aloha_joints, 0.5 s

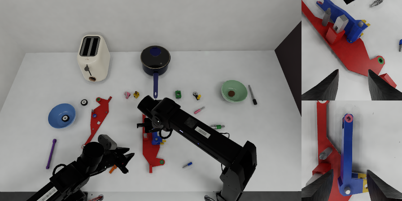R joints 47 109 97 -70 5 43, 278 -23 83, 10 6 -99, 8 -100 -5, 42. L joints -40 45 24 -16 18 -17, 172 91 95, 36 -72 -59, -60 -67 43, 33. Camera 56 -1 805, 44 1 -90, 0 -100 -1
[-0.691, 0.790, 0.414, -0.283, 0.314, -0.303, 0.37, 0.817, 1.898, 1.693, -1.218, 0.082, 0.746, 0.48]

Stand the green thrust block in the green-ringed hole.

[-0.691, 0.790, 0.414, -0.283, 0.314, -0.303, 0.39, 0.584, 1.564, 1.020, -0.253, 0.320, 0.394, 0.49]
